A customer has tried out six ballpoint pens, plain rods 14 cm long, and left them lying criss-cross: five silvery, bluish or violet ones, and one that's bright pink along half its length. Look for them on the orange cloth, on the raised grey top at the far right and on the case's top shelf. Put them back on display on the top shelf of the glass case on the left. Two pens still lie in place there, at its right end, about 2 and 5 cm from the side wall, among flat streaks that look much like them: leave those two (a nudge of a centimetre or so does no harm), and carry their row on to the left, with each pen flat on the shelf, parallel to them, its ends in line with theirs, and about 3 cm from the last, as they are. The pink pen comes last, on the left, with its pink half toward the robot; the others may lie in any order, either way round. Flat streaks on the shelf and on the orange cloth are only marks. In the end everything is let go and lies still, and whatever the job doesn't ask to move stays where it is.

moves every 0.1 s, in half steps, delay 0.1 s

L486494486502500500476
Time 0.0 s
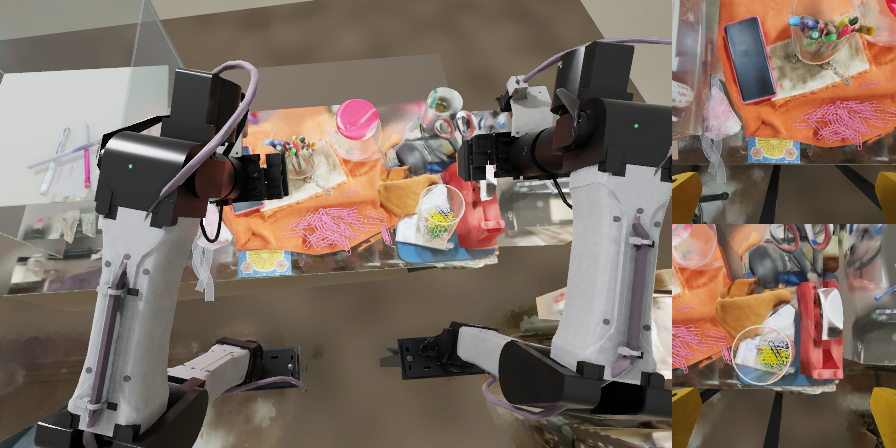C568 R564622333498589546600500504094 L460620322493586551600504507094

L473488475502500498476
L455478454506500499489
L449470441508500499500
L447468437512502499500
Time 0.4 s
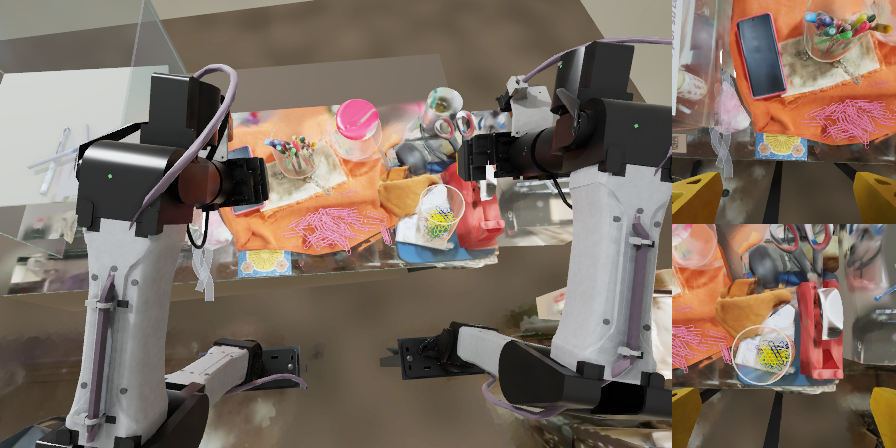C568 R564622333498589546600500504094 L453617316491585552599504511071

L447470441512504501500
L444476447512504503500
L444478451509504505500
L440482461509504507500
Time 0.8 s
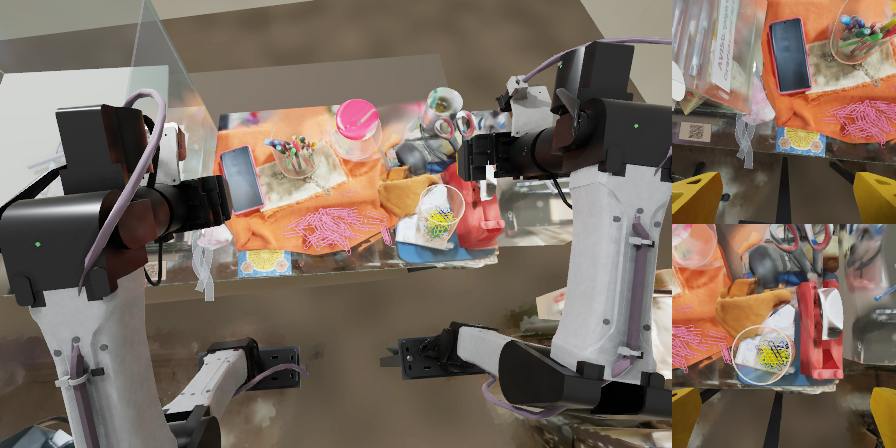C568 R564622333498589546600500504094 L442613308487582556598504517071

L439484468509504509500
L436488476509506509500
L436490482509508509500
L437494490509510507500
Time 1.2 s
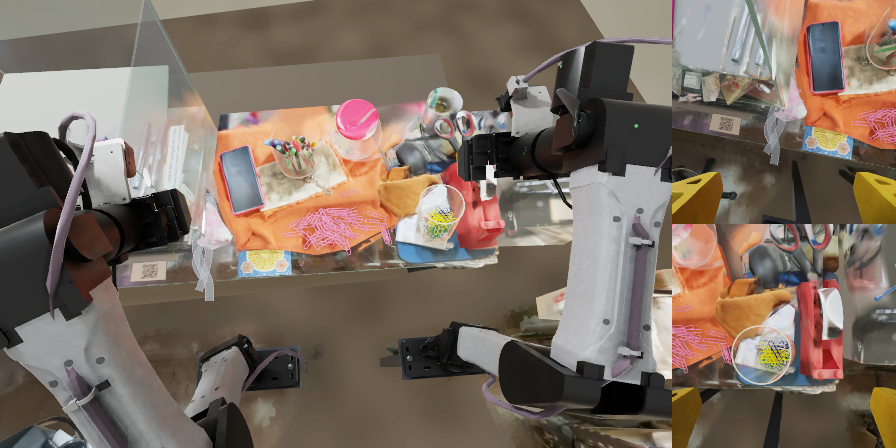C568 R564622333498589546600500504094 L429612302479580556596507525071

L436496498507510507500
L433498508509512505500
L428502515509512505500
L427500523511512505500
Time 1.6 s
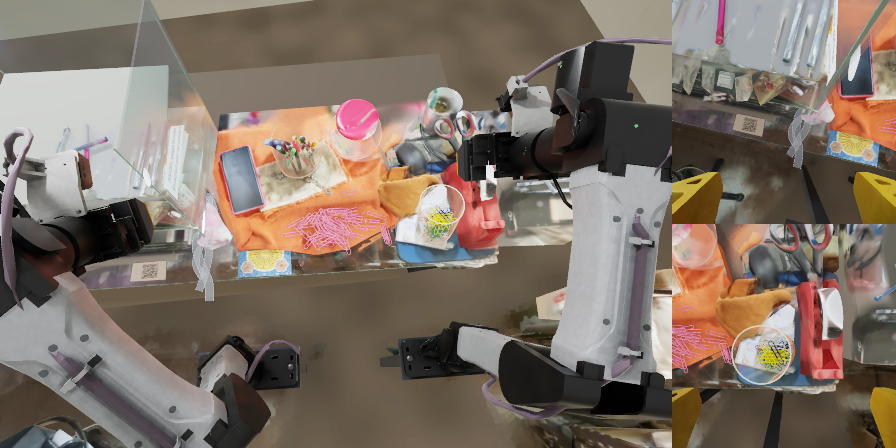C568 R564622333498589546600500504094 L416613299476579556595509529071

L428500526514512504500
L432498530516512504500
L432496532516510502500
L435494534518510502500
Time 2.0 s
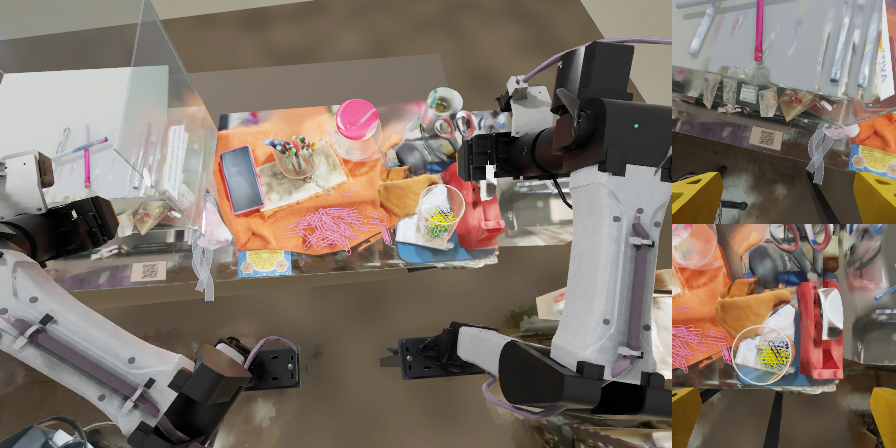C568 R564622333498589546600500504094 L400617303477577559596507528071

L436490532518508504500
L444486531518508504500
L452484528518508504500
L469482522515508506500
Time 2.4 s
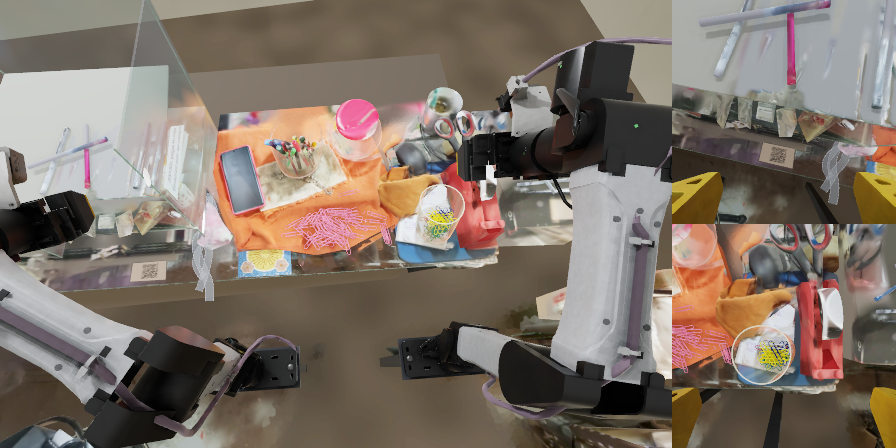C568 R564622333498589546600500504094 L390619306478575562596505528071

L474480519513506506500
L476478517513506506500
L472480517511506505500
L480482512509506505500
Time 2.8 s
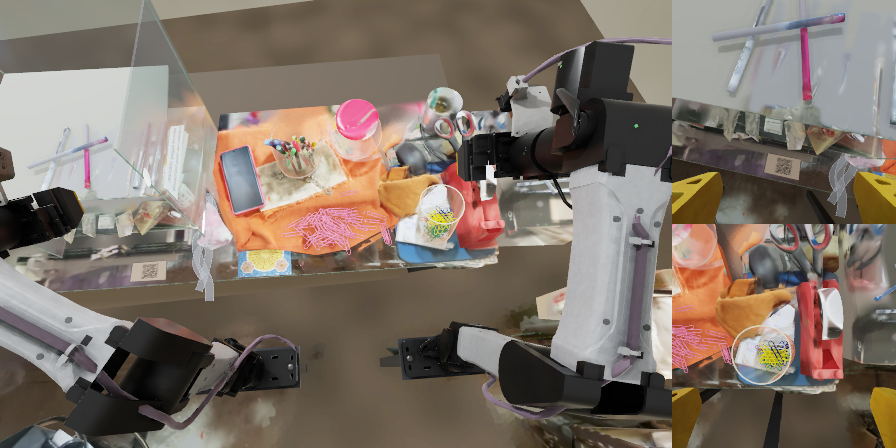C568 R564622333498589546600500504094 L386620308479573565596504527071

L484480512511506505500
L482478512511504507500
L480480514511504507500
L482482512509504505500
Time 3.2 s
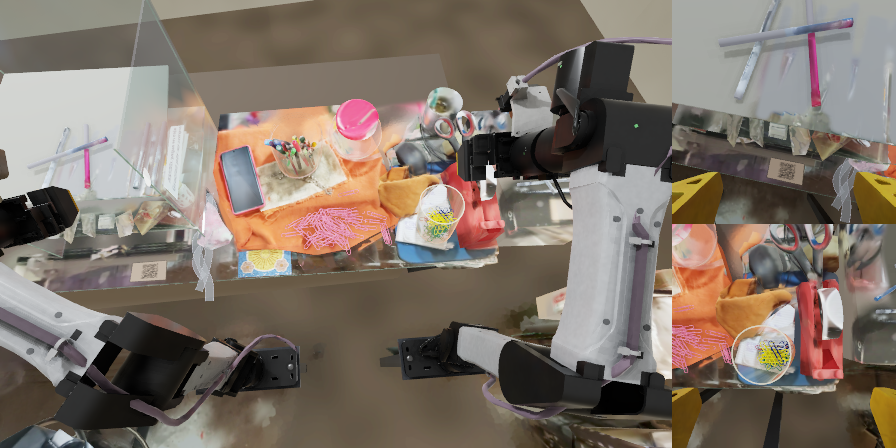C568 R564622333498589546600500504094 L384620309479572566596504527071

L485482510509504505500
L483480510511504505500
L487478510511504505500
L491478509509504505500
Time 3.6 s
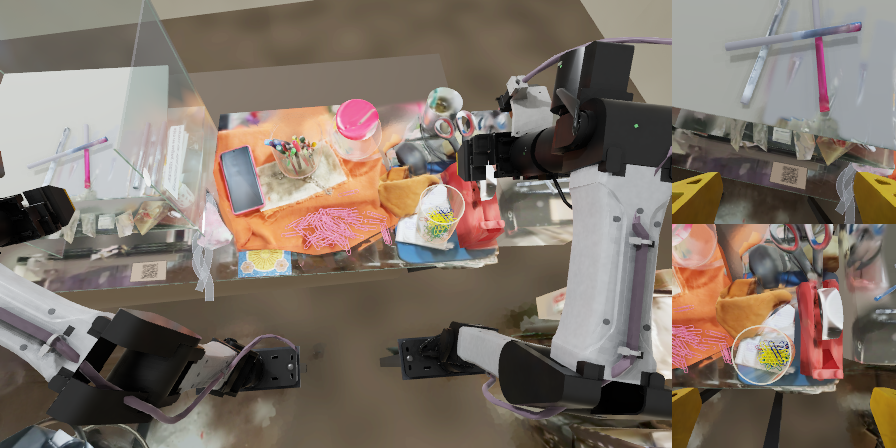C568 R564622333498589546600500504094 L382621310479572566596503527071

L495478507507504507500
L495476507507504507500
L495478507507504507500
L495478507507504507500
L497484506507504505500
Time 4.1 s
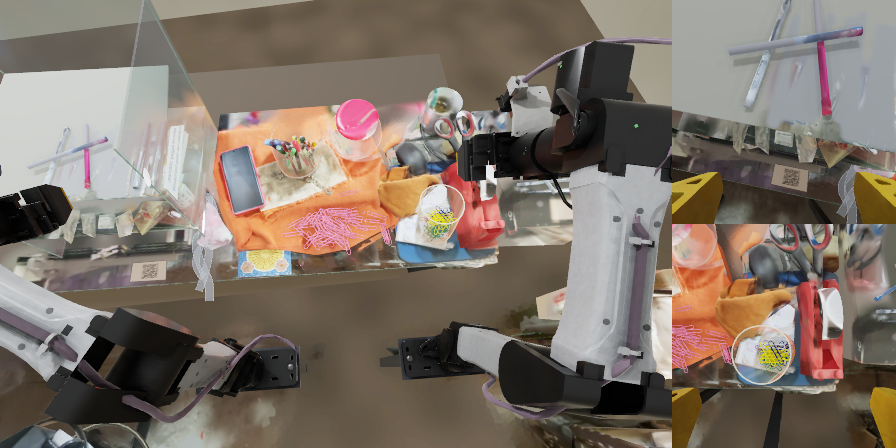C568 R564622333498589546600500504094 L381620311478570568596504526071

L498490504506502503500
L500494500
L500496500
hold
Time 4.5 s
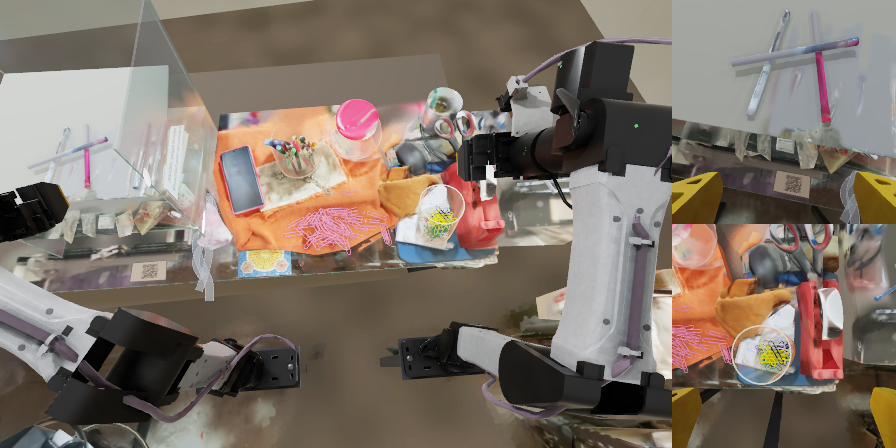C568 R564622333498589546600500504094 L380619311479569569597504526071

hold
L497496506498490496500
L495494511499480490500
L492492519500466482500
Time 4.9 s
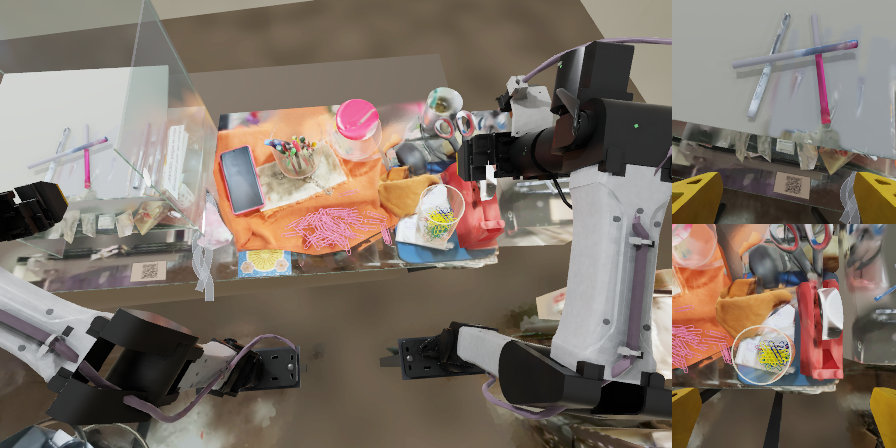C568 R564622333498589546600500504094 L380617311477568570596504528071

L491498525499456476500
L491502527499450472500
L489504525500446470500
L489504525500442470500
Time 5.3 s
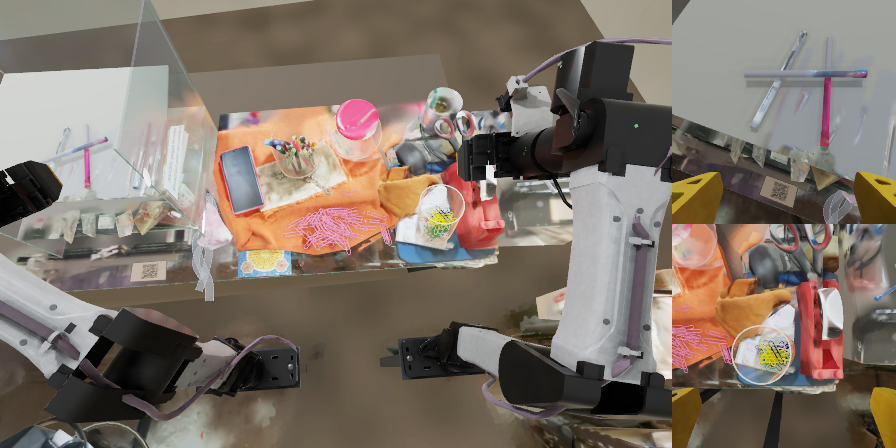C568 R564622333498589546600500504094 L380615315472569567590496543071

L487504525499442472500
L487504523501440472500
L485506520501440474500
L487508521503438474500
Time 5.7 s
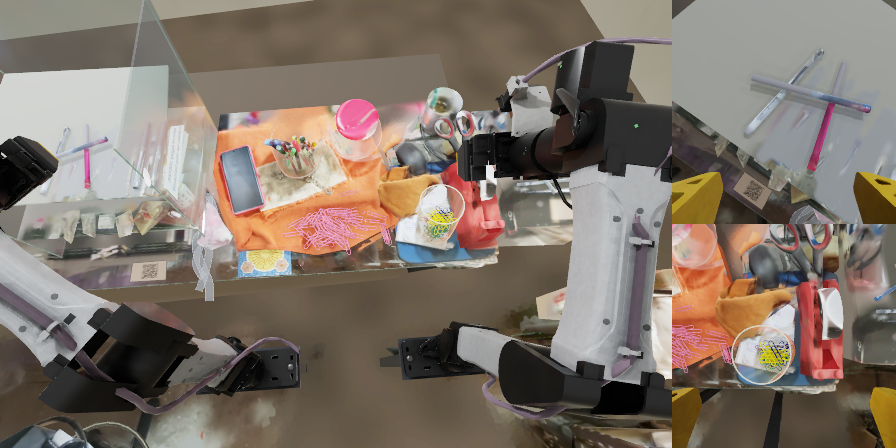C568 R564622333498589546600500504094 L380615320464572559573483566071

L487508523503438476500
L487508521503438476500
L487508521505438478500
L490512517505438478500
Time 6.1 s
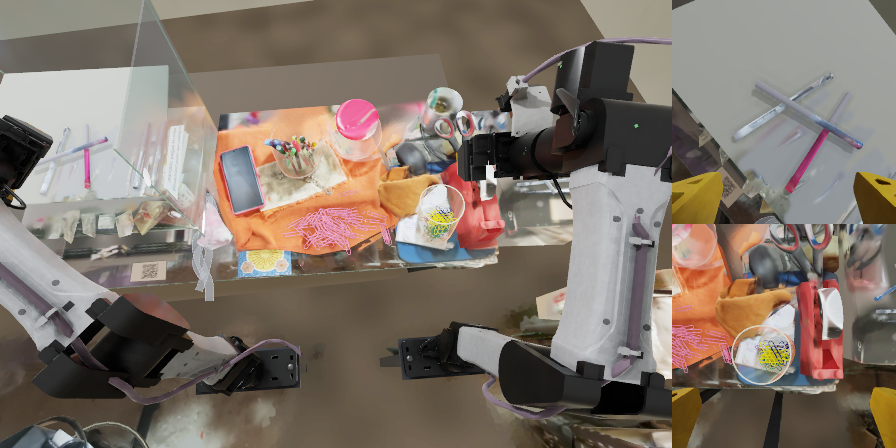C568 R564622333498589546600500504094 L379614324459574553555474580071

L492512515505438478500
L494514515505438478500
L492514515504436480500
L494516515504436482500
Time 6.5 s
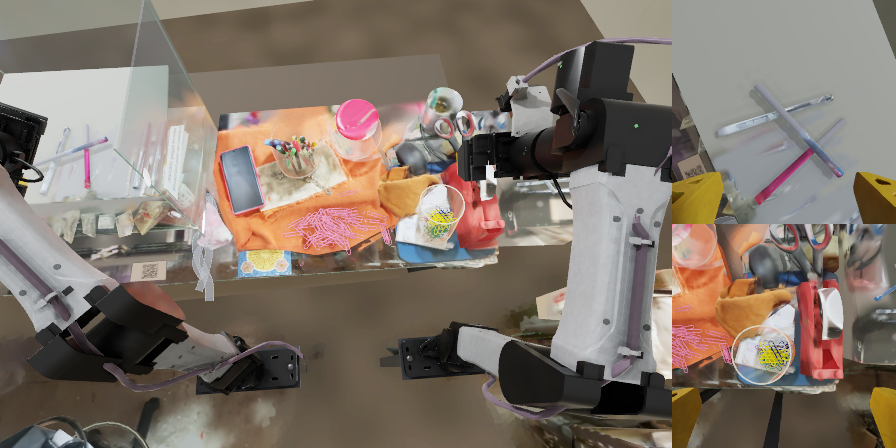C568 R564622333498589546600500504094 L380614328454577545530466589071

L492516513506436483500
L493516511506440485500
L493516509506442487500
L496514503503456492500
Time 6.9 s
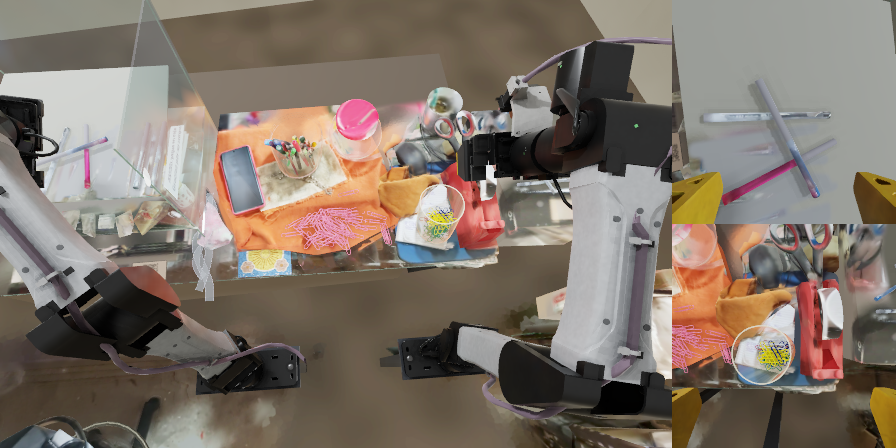C568 R564622333498589546600500504094 L381616333451580535499459591071

L496514502501460494500
L496514502501460494500
L497514506501460494500
L497518506501462494500
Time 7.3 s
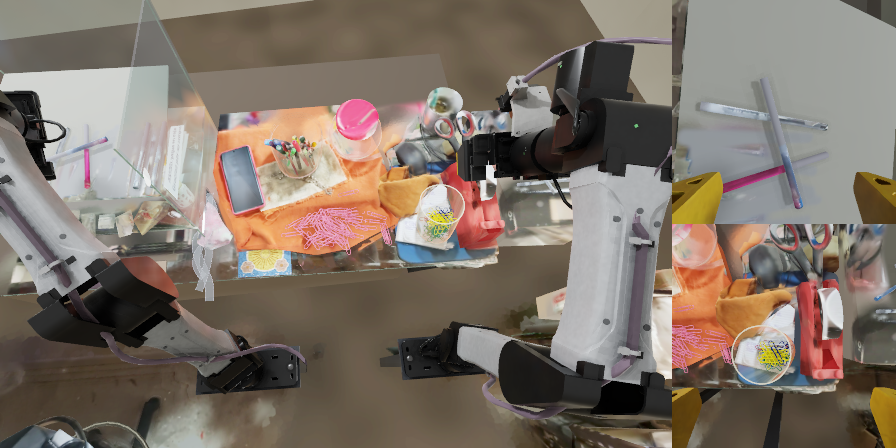C568 R564622333498589546600500504094 L381616334449580530484457589071

L498516502500466496500
L496514500500468498500
L498512498498474500500
L498514498496478500500
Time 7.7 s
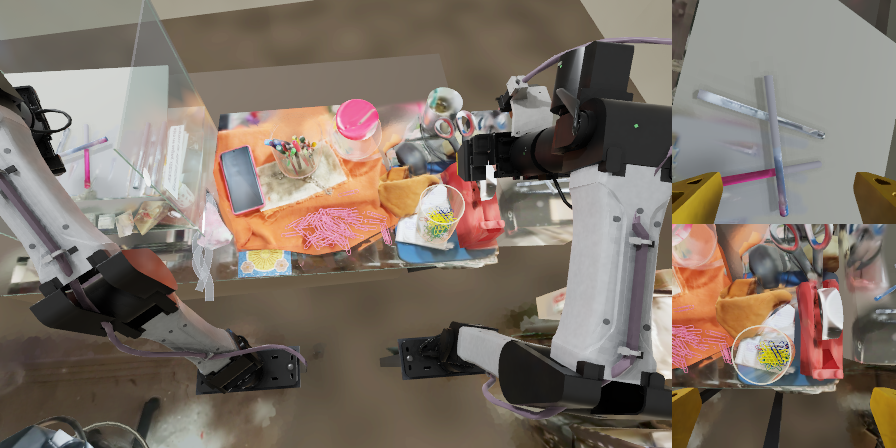C568 R564622333498589546600500504094 L381617336448581526471455584071

L498514496494484499500
L498512496494488501500
L500512496494490503500
L500510496494492503500
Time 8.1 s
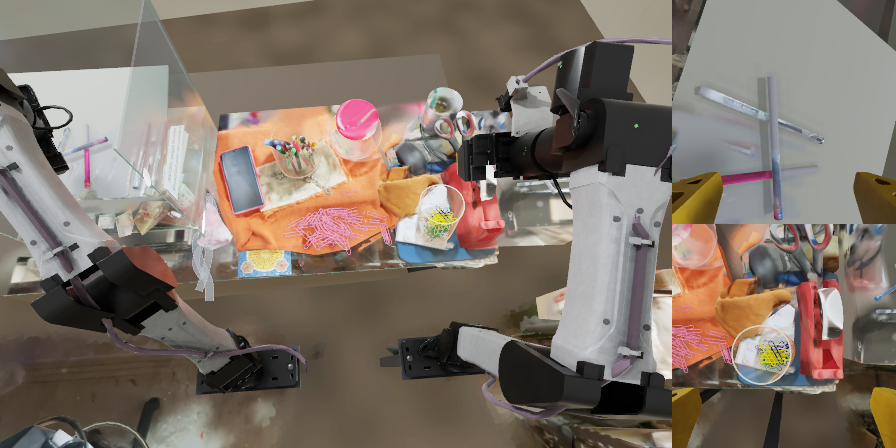C568 R564622333498589546600500504094 L381617336447581524466454582071

L500512496494494501500
L500512496494496499500
L500514498494498499500
L500512500
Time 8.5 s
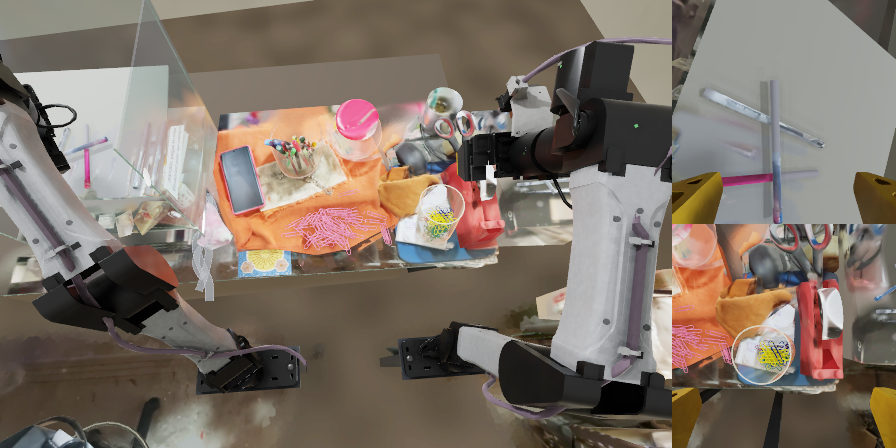C568 R564622333498589546600500504094 L381617336445581520464455582071

L500510500
L500506500
hold
hold
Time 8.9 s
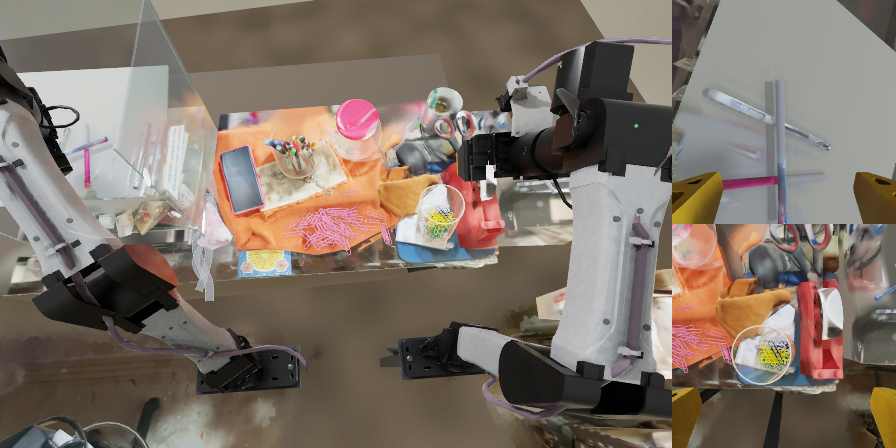C568 R564622333498589546600500504094 L381619336445581519464456582071

hold
L500506502498502498460
L498512504498502498460
L493520507497500496474
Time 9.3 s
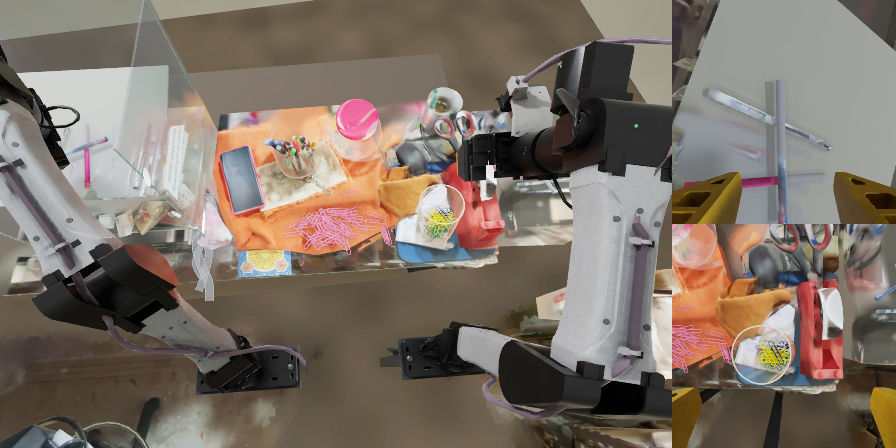C568 R564622333498589546600500504094 L381619336445582519464457582040

L491524507495500495491
L491524509495502495500
L491520507
L491514507498502498500
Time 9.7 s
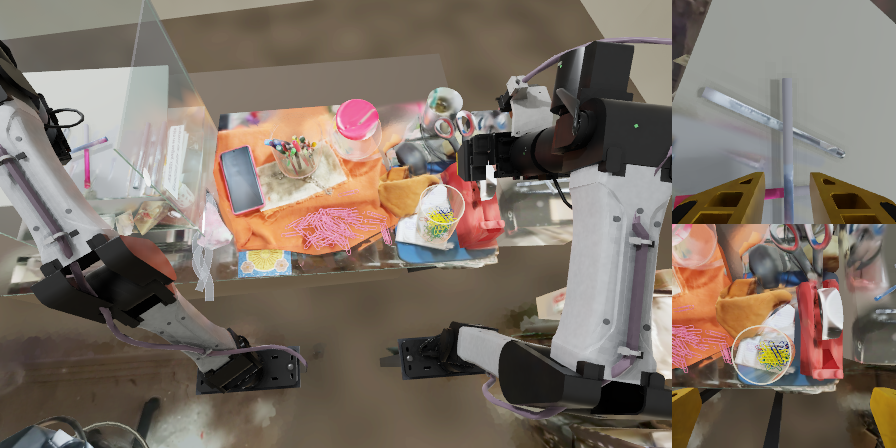C568 R564622333498589546600500504094 L380624337448584515462461584023

L491516507
L491518509
L491520509500502498500
L493518507
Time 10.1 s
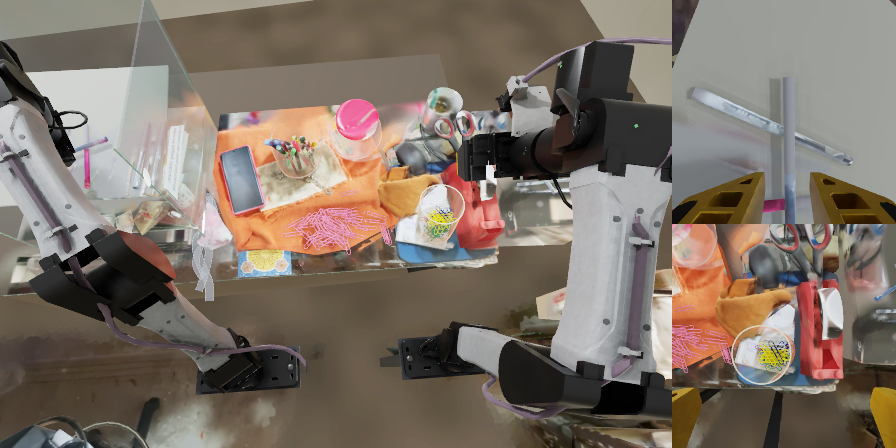C568 R564622333498589546600500504094 L379628338449585514462463585023

L493516509
L493518509
L493516507
L495512507
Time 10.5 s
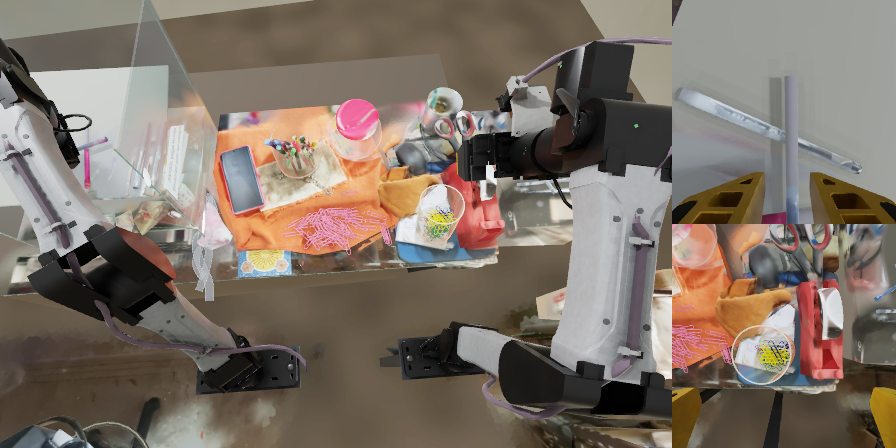C568 R564622333498589546600500504094 L378631340449585514462463585023

L495512507
L495510507
L497508508
L497506506
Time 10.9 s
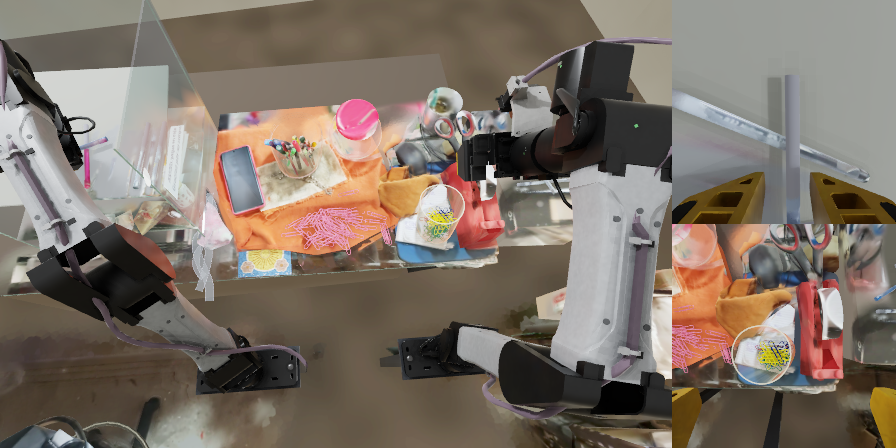C568 R564622333498589546600500504094 L378634341449585514462464585023

L497506506
L497504506
L499502506
L499500506
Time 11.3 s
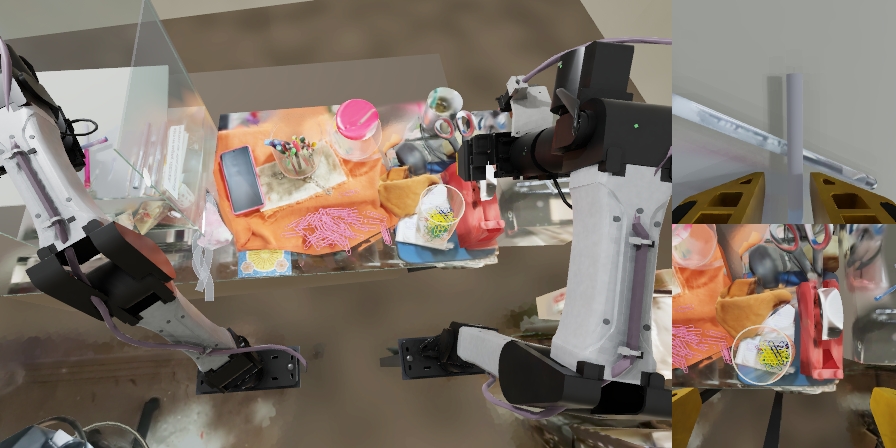C568 R564622333498589546600500504094 L377635341449585513462464585023

L499500506
hold
hold
hold
hold
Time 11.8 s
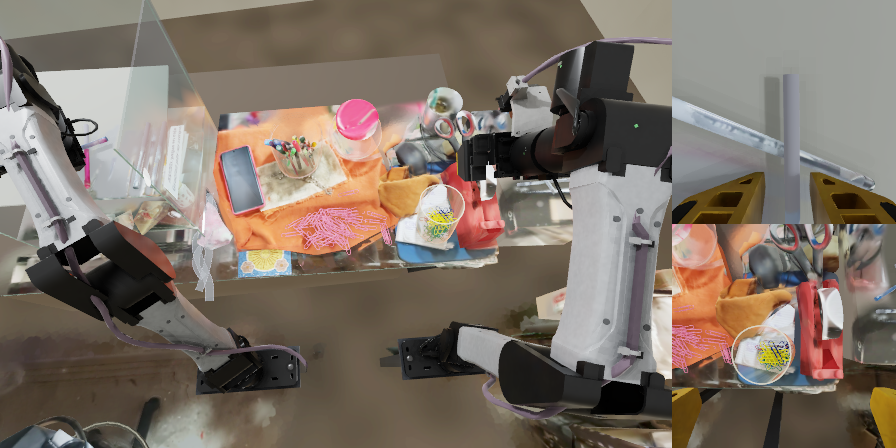C568 R564622333498589546600500504094 L377635341449585514462463585023

hold
hold
hold
L502500500500500500477
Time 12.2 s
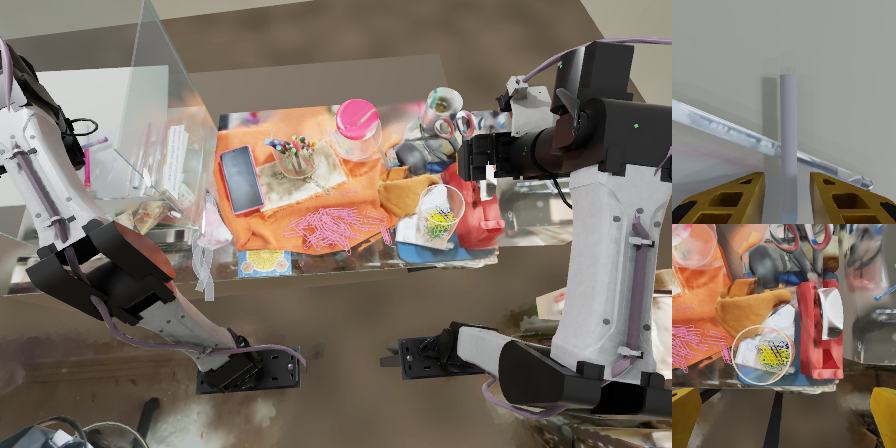C568 R564622333498589546600500504094 L377635342449585514462463585023

L502500500500500500477
L500498500500500500493
L500496500500500500494
L500496500500500502494
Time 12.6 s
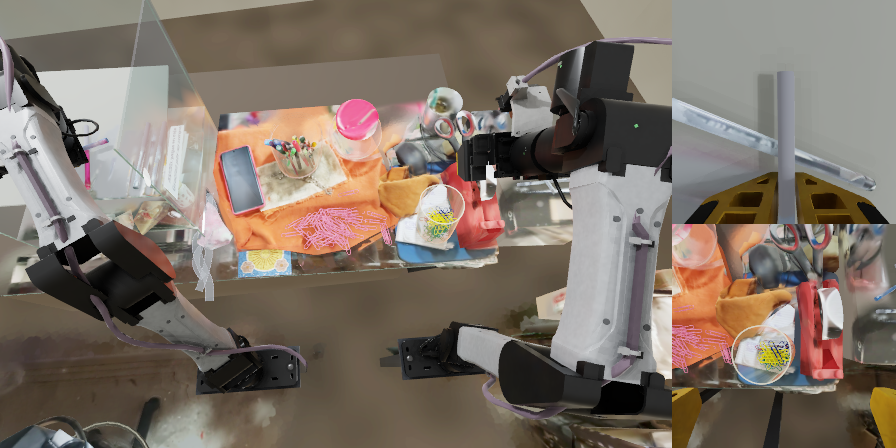C568 R564622333498589546600500504094 L377636342450585514462463585007

L500474500505500505494
L500454500511500507494
L500432500517500512494
L500412500520500515494
L500398500522502517494
L502394496522506519494
L509414491510520515494
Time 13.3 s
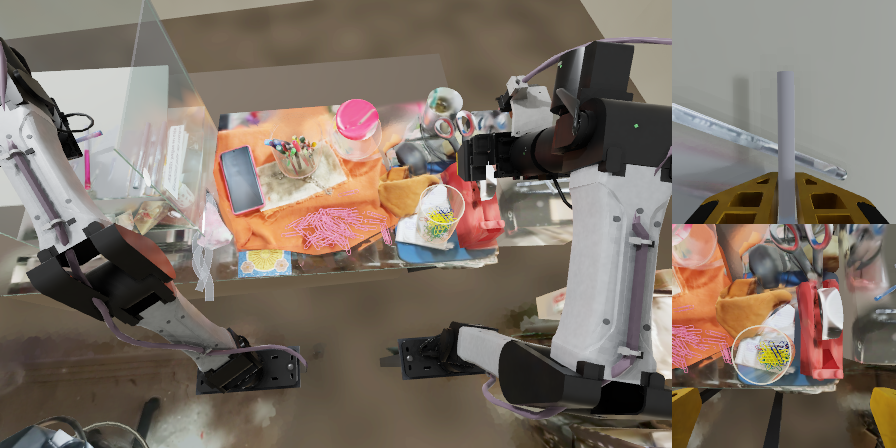C568 R564622333498589546600500504094 L377630343446582520464457583007

L516428488500534514494
L520438488494544513494
L526444487490550513494
L524444483492552515494
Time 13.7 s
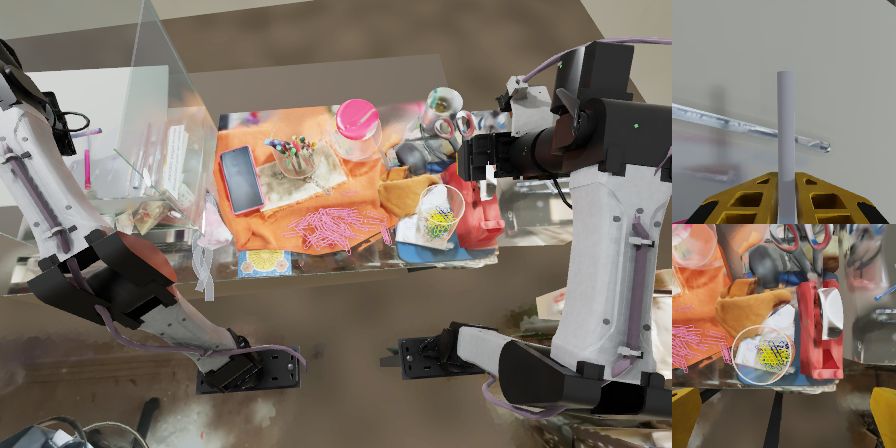C568 R564622333498589546600500504094 L379627343450582526482461590007

L524442481492552515494
L525446477492554515494
L527456479490554515494
L526460481490554515494
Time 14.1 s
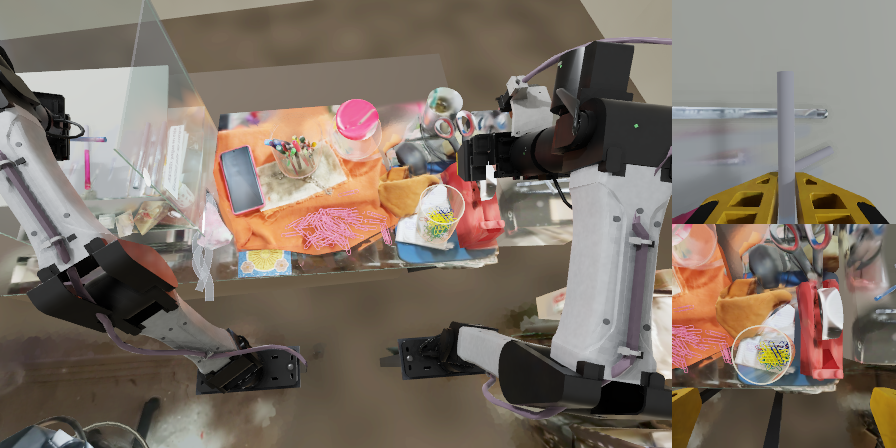C568 R564622333498589546600500504094 L382624342454582534509466594007

L529464477488554513494
L529464477490554513494
L529460479492554515494
L528456481494554517494
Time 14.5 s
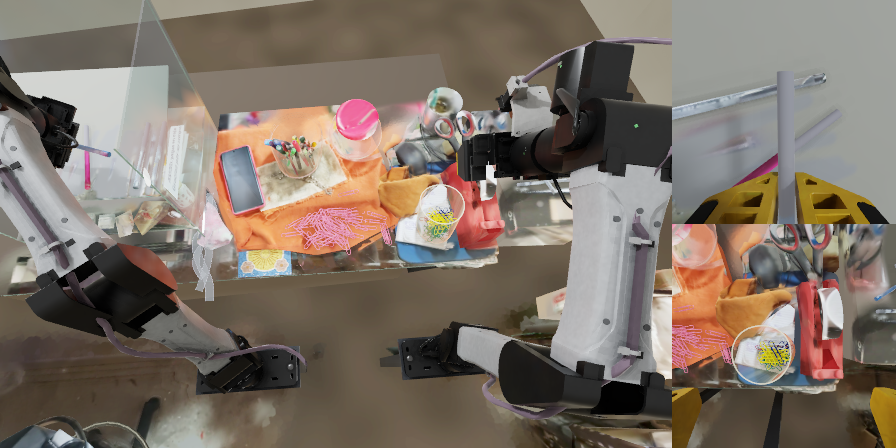C568 R564622333498589546600500504094 L385624340462585536531475592007

L531454480496554518494
L529452479498556518494
L529452477498556518494
L529454479500556518494
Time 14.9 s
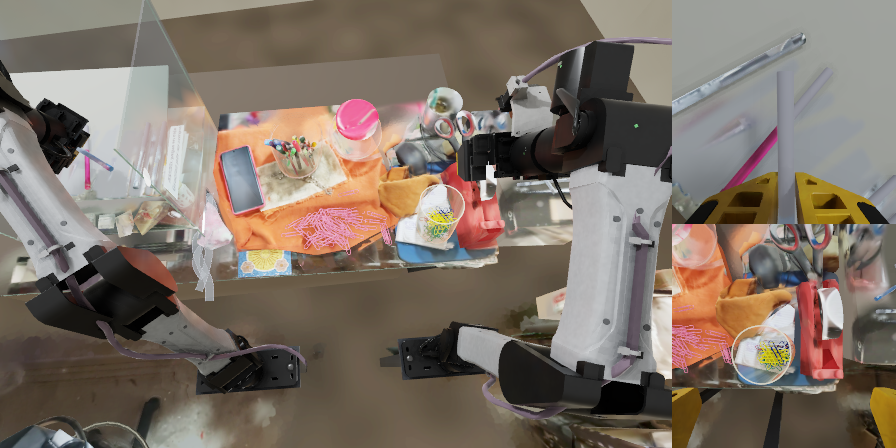C568 R564622333498589546600500504094 L389625338470587539556483581007

L528456481500556518494
L531458480500554518494
L531460480502554518494
L529464479502554518494
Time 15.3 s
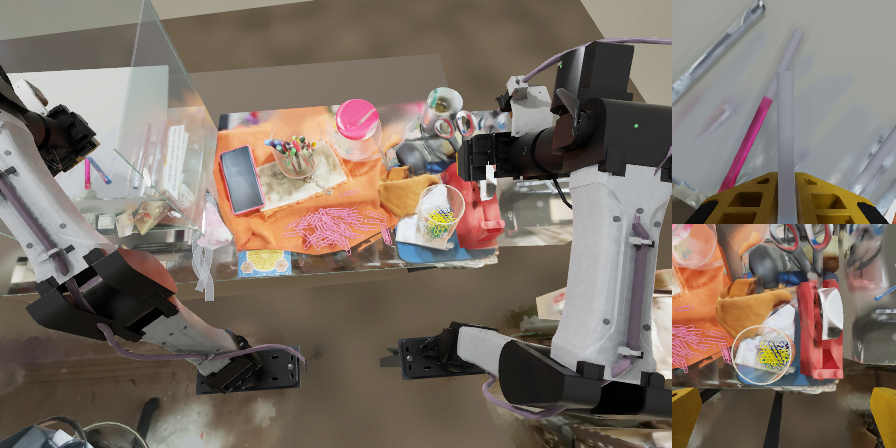C568 R564622333498589546600500504094 L392625337478589541577490563007

L531470478500556518494
L531478480498554516494
L528484481498550514494
L520484484501536510494
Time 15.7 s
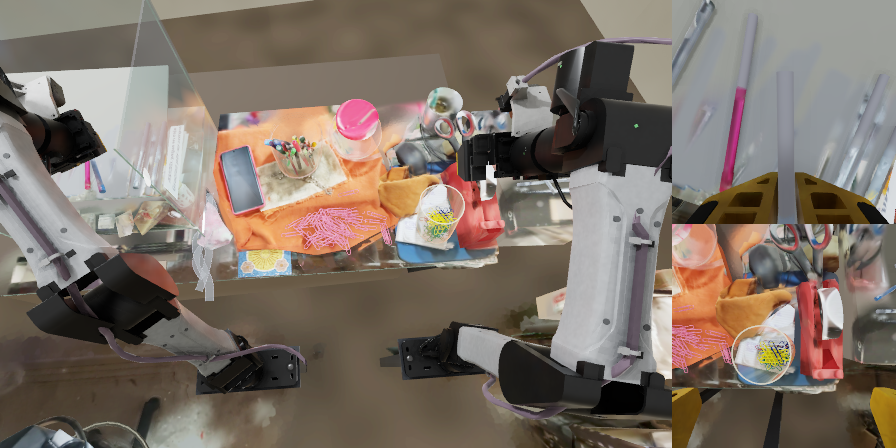C568 R564622333498589546600500504094 L395624336484589543592496540007

L520486484501532508494
L522486485501530508494
L520486486501524506494
L520484486501524506494
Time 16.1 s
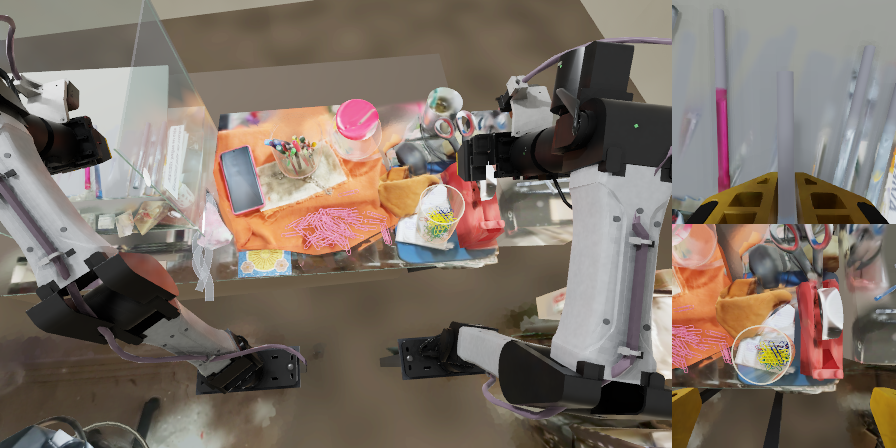C568 R564622333498589546600500504094 L396625336489590543597500524007

L520484486501526506494
L520484488503526506494
L517486492503524506494
L517486492503520504494
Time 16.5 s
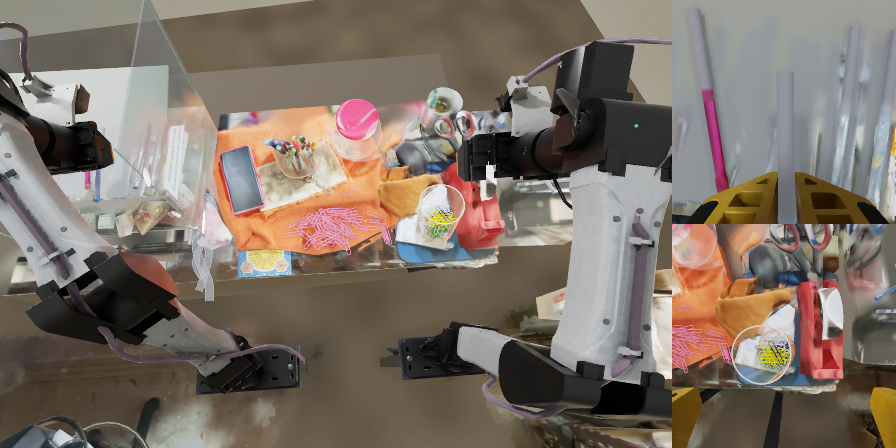C568 R564622333498589546600500504094 L398625335492590542599503511007

L515484492503516504494
L515484492504512502494
L513484492504508500494
L513484494504504500494
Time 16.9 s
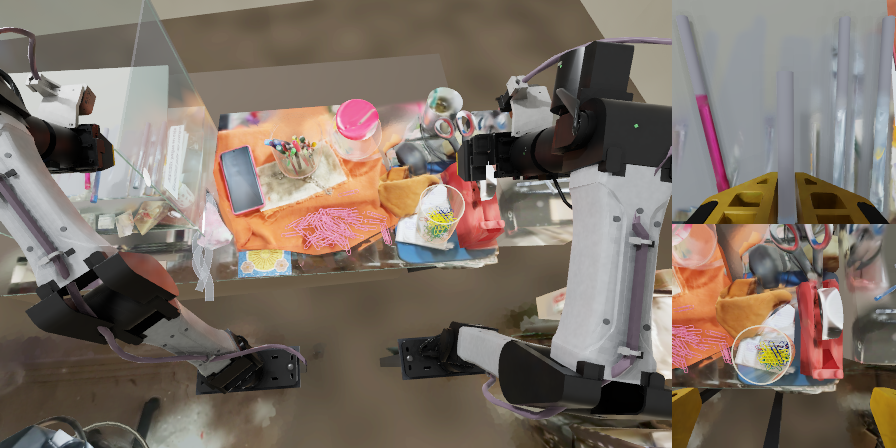C568 R564622333498589546600500504094 L398626335493590542600505505007

L513484494
L511484493
L511484493
L509486495
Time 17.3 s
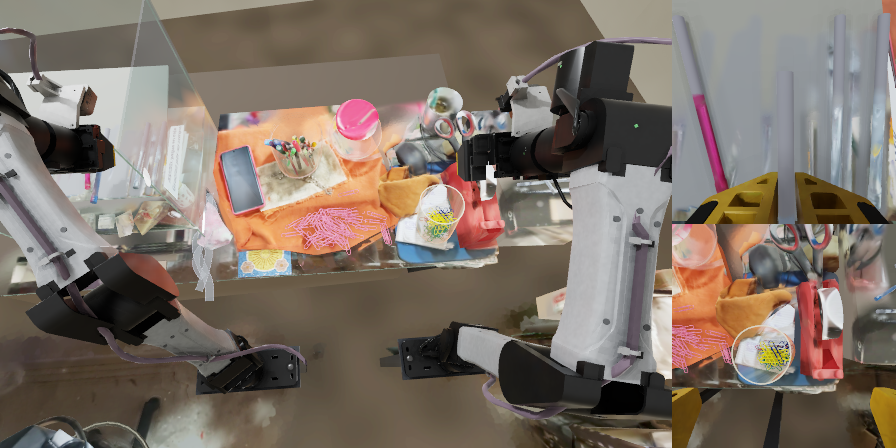C568 R564622333498589546600500504094 L398625335493590543600505505007

L506492497
hold
hold
hold
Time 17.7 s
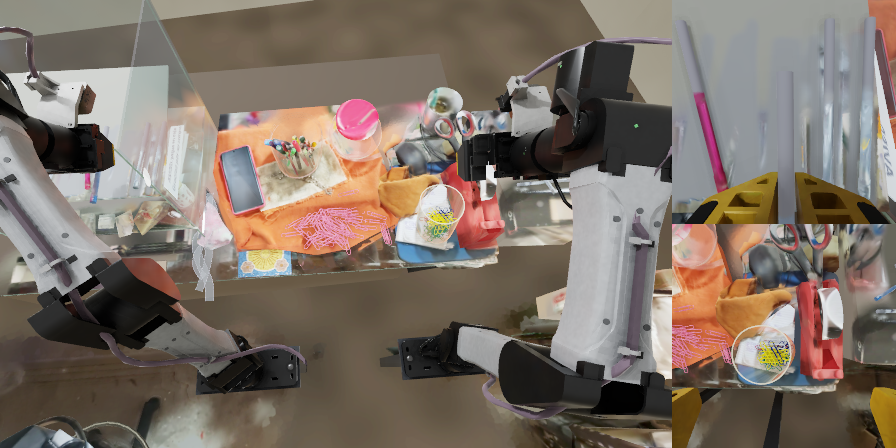C568 R564622333498589546600500504094 L399623334493589544600505504007

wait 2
L500506516
L500512530496500500493
L497520544492500499494
L490530553490498499493
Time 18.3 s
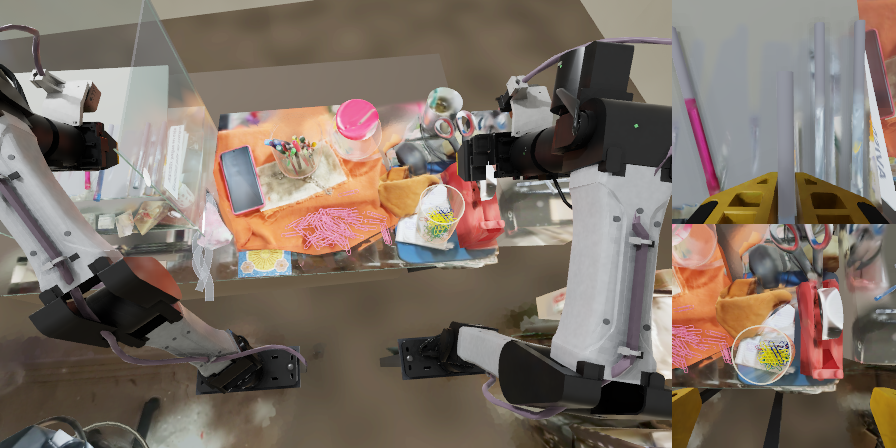C568 R564622333498589546600500504094 L402623337495590544600505501007

L482538552490494501493
L481538542492494501494
L482524530494494503494
L481520526496494503494
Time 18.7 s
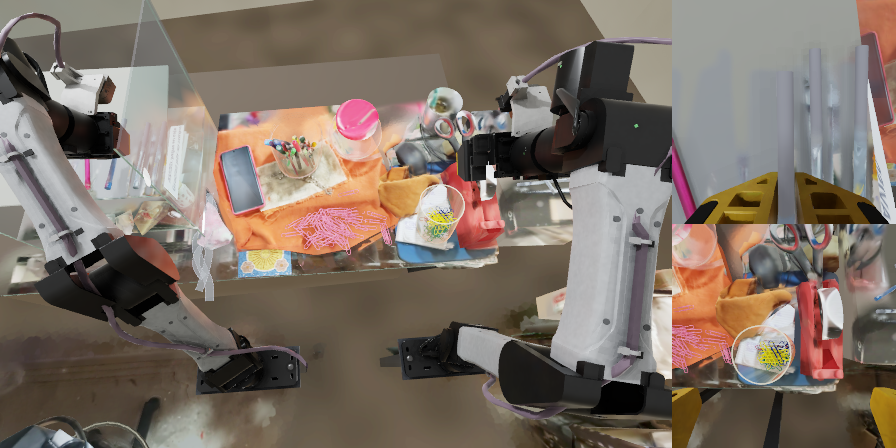C568 R564622333498589546600500504094 L402628343497592540600503500007

L483522524498494504493
L483526522496494503493
L483530520496494502494
L484538516494494501494
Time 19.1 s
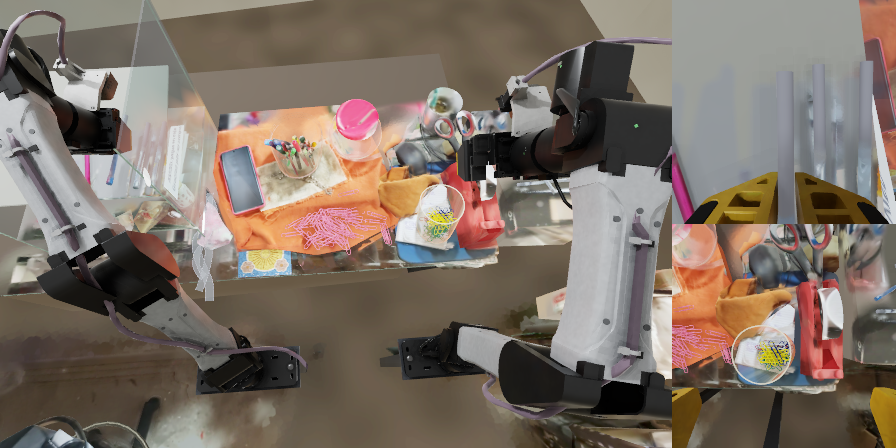C568 R564622333498589546600500504094 L401628345496591541600505501007

L484540514492494499494
L487536510492494499494
L487532510496494502494
L487530508496496502494
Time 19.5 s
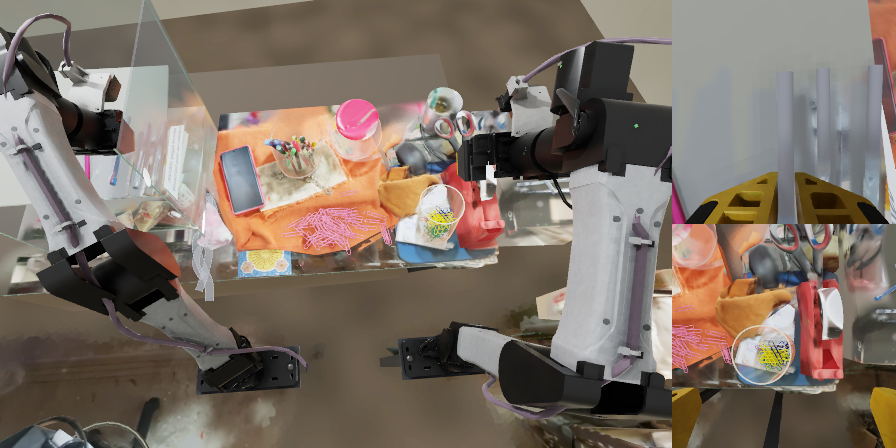C568 R564622333498589546600500504094 L401632347496592540600504501007

L489520505496496502494
L489506505
L489506505
L489506505
L489506505
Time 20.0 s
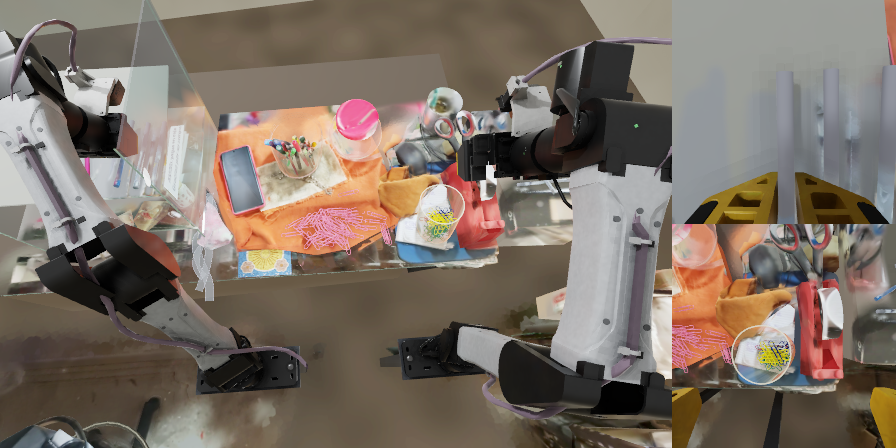C568 R564622333498589546600500504094 L401634347496592539600504501007

L490506503
L494506501
L494506501
L496506502
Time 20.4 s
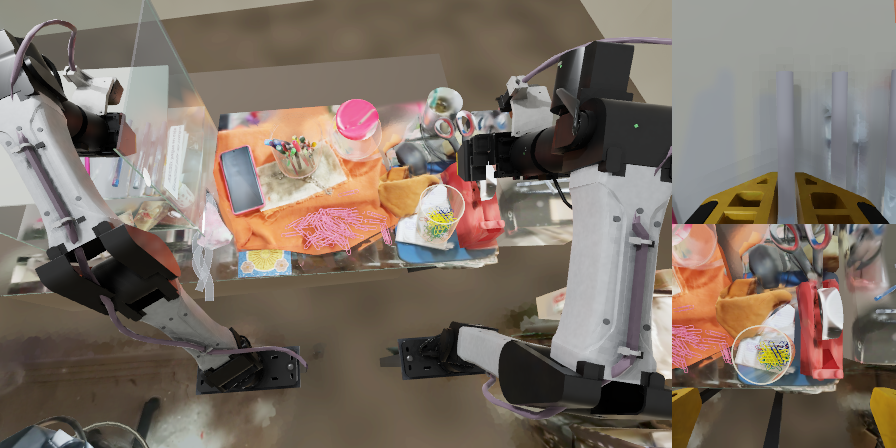C568 R564622333498589546600500504094 L400634347494592539600505502007

L498506502
L498506502
L498504502
L500506502
L500504502
L500504502
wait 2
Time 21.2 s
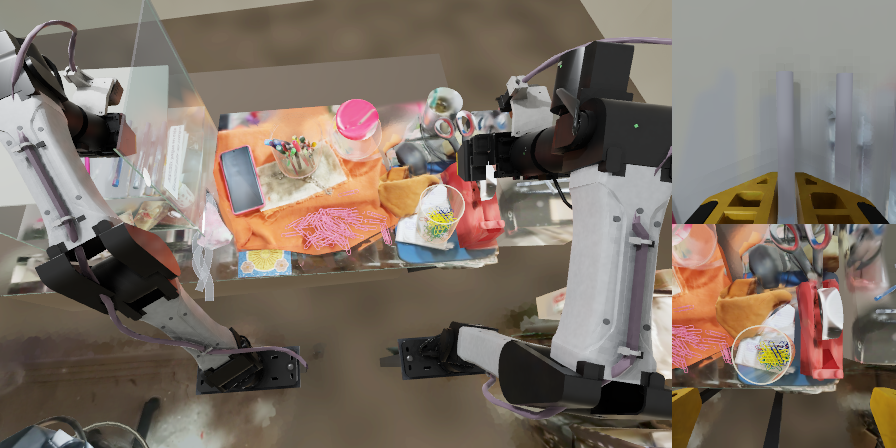C568 R564622333498589546600500504094 L400635347494592538600505503007

hold
hold
L500498500500500500514
L500498500500500500506
hold
